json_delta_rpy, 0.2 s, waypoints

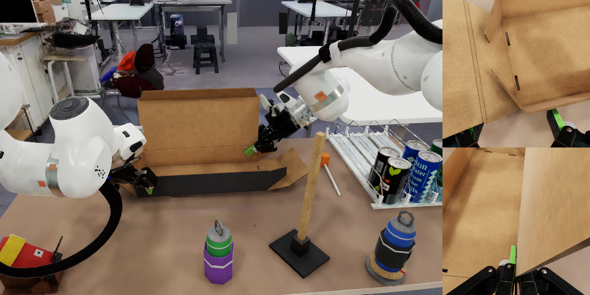R 682 -102 43, -4 78 -62, 100 7 3, 5. L 523 232 33, 42 -13 -90, -19 -98 6, 84. Camera -149 53 564, 85 -7 -52, -8 -100 0

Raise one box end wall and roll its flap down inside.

{"right": {"position": {"x": -1.9, "y": -1.0, "z": -1.0}, "rotation": {"roll": -0.1, "pitch": 0.0, "yaw": 0.4}, "grip": 0.00}, "left": {"position": {"x": 4.0, "y": -7.6, "z": 5.3}, "rotation": {"roll": 5.5, "pitch": -0.7, "yaw": -1.0}}}
